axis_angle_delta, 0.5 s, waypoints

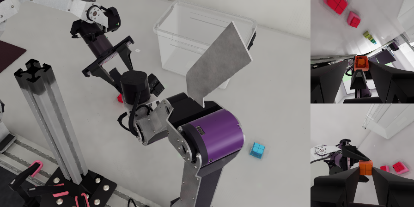R 270 24 143, 68 65 -34, 10 -54 -83, 29. L 274 33 142, -33 -81 -48, 72 -54 44, 52. Camera -206 -311 735, 57 30 -76, 46 -89 0

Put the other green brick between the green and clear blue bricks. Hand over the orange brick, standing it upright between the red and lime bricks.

right position: 0.1 -3.9 -2.4; rotation: -0.77 0.59 0.23 21.3; gripper: 0.0
left position: 2.5 5.9 3.6; rotation: 0.19 -0.11 0.97 0.8; gripper: 5.2
